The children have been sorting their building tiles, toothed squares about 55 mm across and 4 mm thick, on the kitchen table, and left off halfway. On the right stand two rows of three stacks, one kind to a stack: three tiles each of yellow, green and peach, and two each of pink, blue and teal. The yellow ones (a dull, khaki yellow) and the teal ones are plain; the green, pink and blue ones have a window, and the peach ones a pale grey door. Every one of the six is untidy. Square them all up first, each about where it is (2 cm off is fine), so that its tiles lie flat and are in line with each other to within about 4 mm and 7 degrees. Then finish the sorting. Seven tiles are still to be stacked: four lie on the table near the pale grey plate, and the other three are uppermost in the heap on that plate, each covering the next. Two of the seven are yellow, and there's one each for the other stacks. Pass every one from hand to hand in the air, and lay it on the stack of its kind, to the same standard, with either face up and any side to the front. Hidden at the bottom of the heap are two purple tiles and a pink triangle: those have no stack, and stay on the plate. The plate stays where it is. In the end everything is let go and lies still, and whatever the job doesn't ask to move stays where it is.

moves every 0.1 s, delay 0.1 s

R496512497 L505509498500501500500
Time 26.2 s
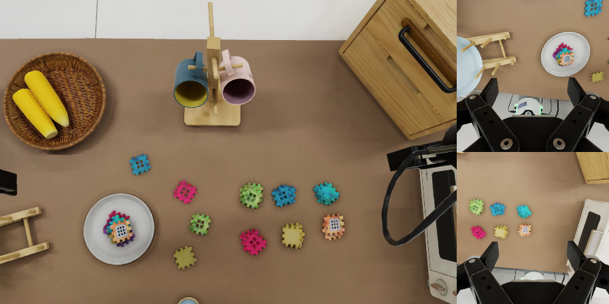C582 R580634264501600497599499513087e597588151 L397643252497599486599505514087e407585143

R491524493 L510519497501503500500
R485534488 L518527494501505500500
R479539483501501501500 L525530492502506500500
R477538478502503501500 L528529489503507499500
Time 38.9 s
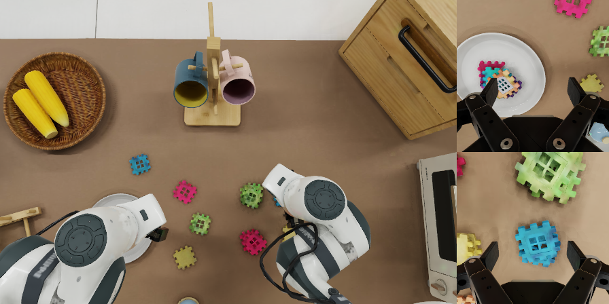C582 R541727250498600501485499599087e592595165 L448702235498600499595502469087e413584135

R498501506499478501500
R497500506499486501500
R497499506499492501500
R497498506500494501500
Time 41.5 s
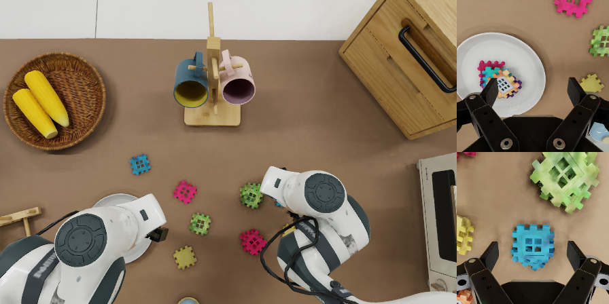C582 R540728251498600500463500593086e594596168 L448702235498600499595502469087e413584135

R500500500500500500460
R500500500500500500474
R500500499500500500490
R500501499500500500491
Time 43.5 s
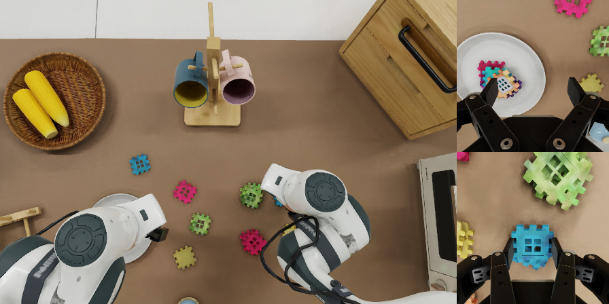C582 R540727252497600499473500596051e594596168 L448702235498600499595502469087e413584135

R507493500500527499490
R506494500500527499490
R505495499500527499490
R504496498500521499490
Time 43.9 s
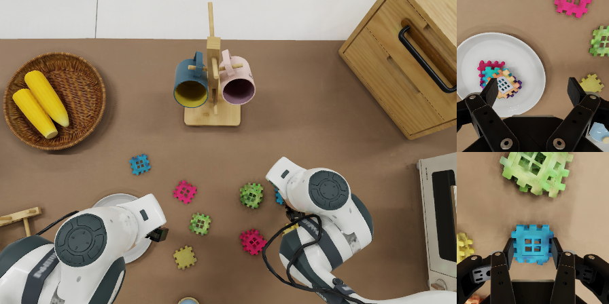C582 R542727252497600499496501600051e594596168 L448702235498600499595502469087e413584135

R502497498500514500490
R502497498500509500490
R501497497500506500490
R501497497500505500490
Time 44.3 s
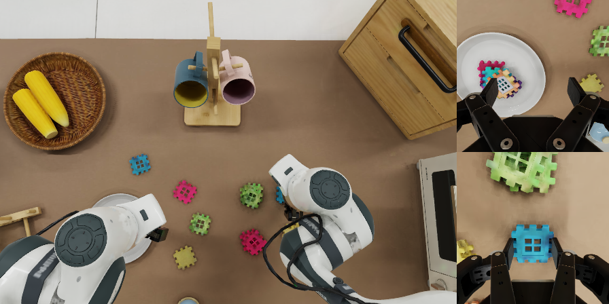C582 R542728252497600499507501600051e594596168 L448702235498600499595502469087e413584135

R501497497500505499490
R501497497500505499524
R501497497500505499524
R501497497500504499524
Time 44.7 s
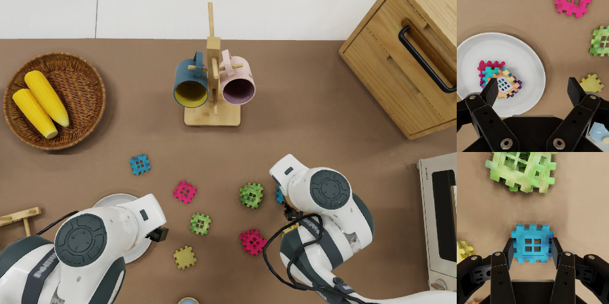C582 R542728252497600499508501600057e594596168 L448702235498600499595502469087e413584135

R501497498500504500513
R501497498500504500500
R501497498500504500500
R501497498500504500500
R501497498500504500500
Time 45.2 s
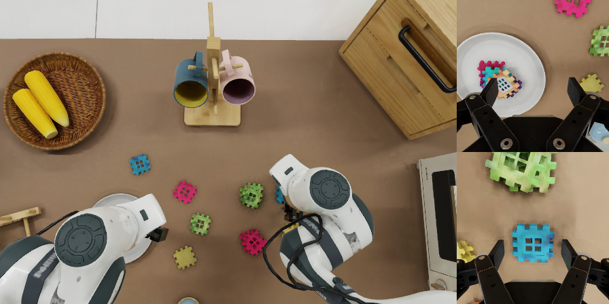C582 R543728252497600499508501600075e594596168 L448702235498600499595502469087e413584135

R501496498501503499500
R501496498
R501496498
R501499498
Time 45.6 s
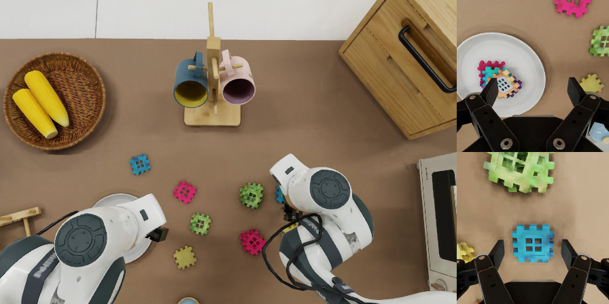C582 R542727252497600499510501599075e593596168 L448702235498600499595502469087e413584135

R502501498
R502503498
R502504499
R502503500
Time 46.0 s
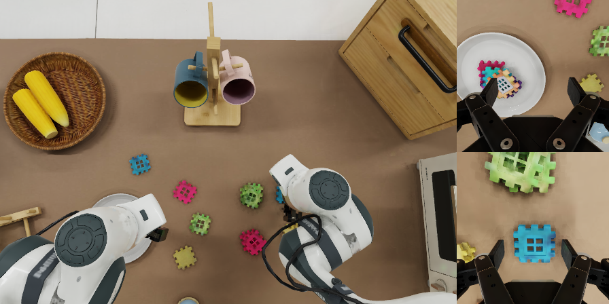C582 R542728252498600499511501599075e593596168 L448702235498600499595502469087e413584135

R501502501
R500502501
R500502501
R500502501
R500502501
R500502501
R500501502
R500501502
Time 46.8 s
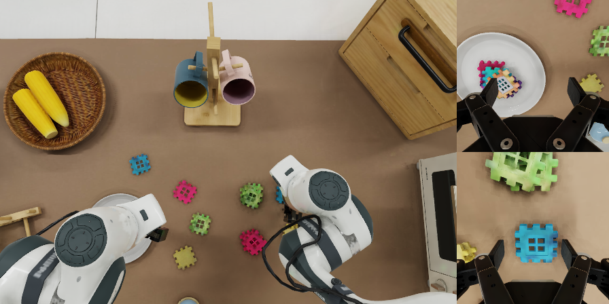C582 R543728251498600499511502599075e593596168 L448702235498600499595502469087e413584135

R501501502
R501501502
R501500502
R501500502
hold
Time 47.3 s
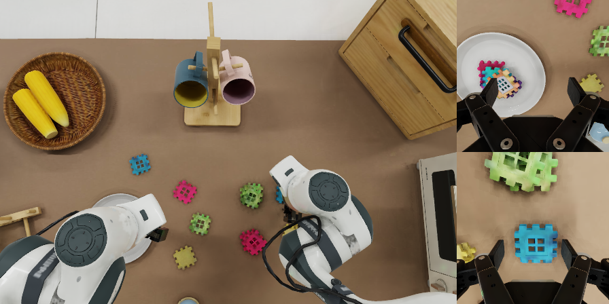C582 R543728251498600499511501599075e593596168 L448702235498600499595502469087e413584135

hold
R500500501501500500467
R500500501500500500467
R500500501500500500469
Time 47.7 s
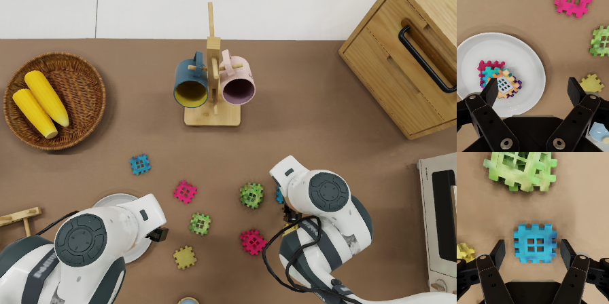C582 R543728252498600500511501599065e593596168 L448702235498600499595502469087e413584135

R500500501500500500486
R500500500500500500490
R500500500500500500490
R500500500500500500490
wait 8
R500500500500500500524
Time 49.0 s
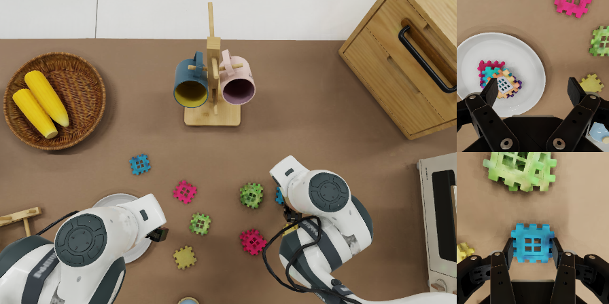C582 R543728252498600500511500599052e593596168 L448702235498600499595502469087e413584135

R500500500500500500524
R500500500500500500524
R500500500500500500512
hold
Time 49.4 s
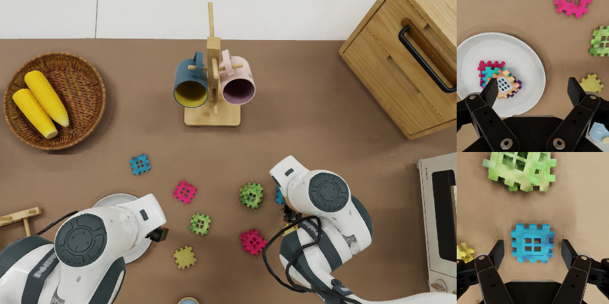C582 R543728252498600500511500599076e593596168 L448702235498600499595502469087e413584135

hold
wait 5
R500497500500500500512
R500493500500500500512
R500493500499523500511
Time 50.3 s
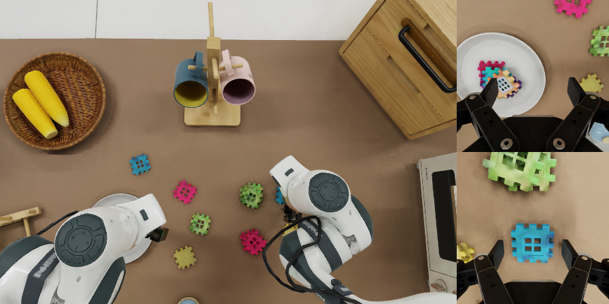C582 R543728252498600500511500599082e593596167 L448702235498600499595502469087e413584135

R500494500499545500500
R500495499498562500500
R499496498498569500500
R498496498498572501500
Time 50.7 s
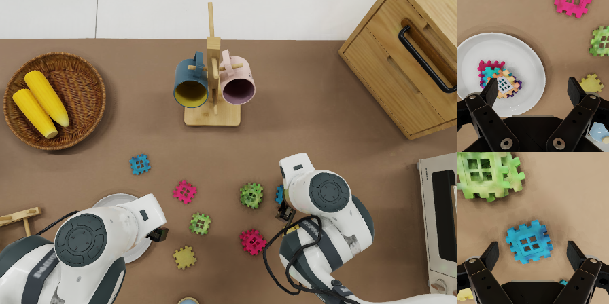C582 R543728252499600501552500585087e592595167 L448702235498600499595502469087e413584135

R498495497498574501500
R499495497497575501500
R499496497497575501500
R499498496497553501500
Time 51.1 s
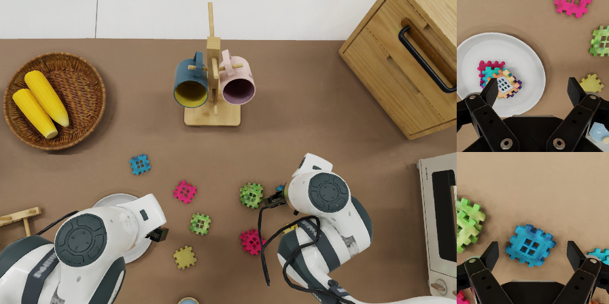C582 R543728253498600501597501525087e590595166 L448702235498600499595502469087e413584135

R499501495498530501500
R499502494498514501500
R499503495498507501500
R499502495498504501500
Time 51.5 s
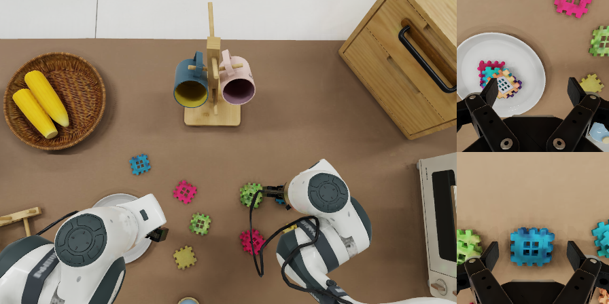C582 R543728253499600501600501491087e589595166 L448702235498600499595502469087e413584135

R499502496
R498501496
R498501496
R498501497
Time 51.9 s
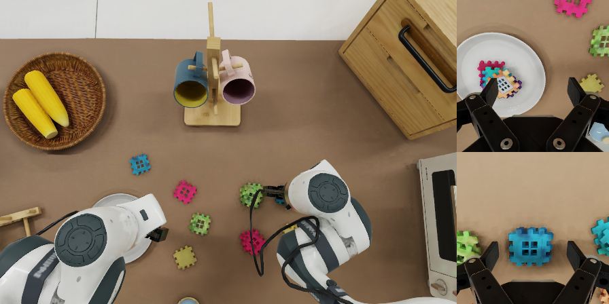C582 R543728252499600501599501489087e589595166 L448702235498600499595502469087e413584135

R498501497
R498501497
R498501497
R498501496
R498501497
R499501497
hold
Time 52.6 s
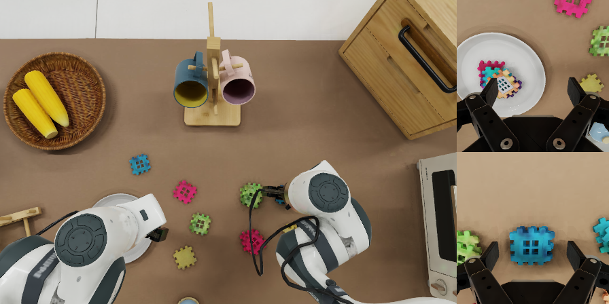C582 R543728252498600500599502488087e589595166 L448702235498600499595502469087e413584135

hold
hold
R500500499500499500460
R500500499500499500460
R500500499500499500460
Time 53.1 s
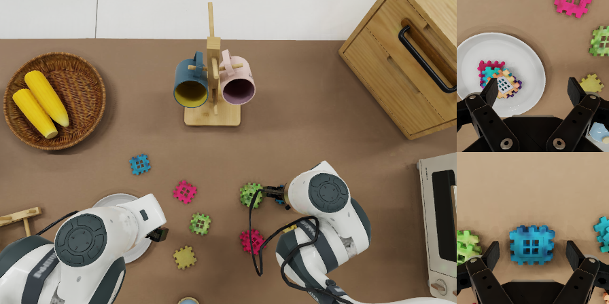C582 R543729252498600500599502488077e589595166 L448702235498600499595502469087e413584135

R500499500500499500474
R501500500500499500489
R501500500500499500490
R501500500500499500490
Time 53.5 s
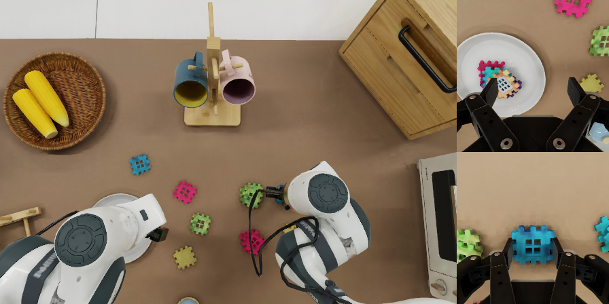C582 R542729252498600500599502488052e589595165 L448702235498600499595502469087e413584135

hold
hold
hold
hold
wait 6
